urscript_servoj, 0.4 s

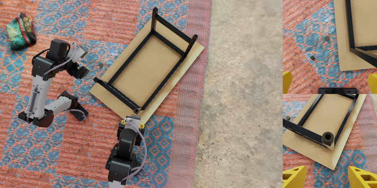R joints 29 51 86 -82 0 -1, 160 -128 336, 60 35 -72, 51 -86 0, 55. L joints 21 63 89 -91 11 20, 195 262 296, 46 -2 -89, -2 -100 2, 94. Camera 147 -187 1366, 13 12 -98, 69 -73 0
servoj([0.5142, 0.8827, 1.4979, -1.4245, -0.0043, -0.0090]) # right
rq_move(107) # right
servoj([0.3687, 1.1017, 1.5482, -1.5803, 0.1962, 0.3446]) # left
rq_move(0) # left

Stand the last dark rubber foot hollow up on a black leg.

servoj([0.5095, 0.8942, 1.5271, -1.4395, -0.0092, -0.0105]) # right
rq_move(103) # right
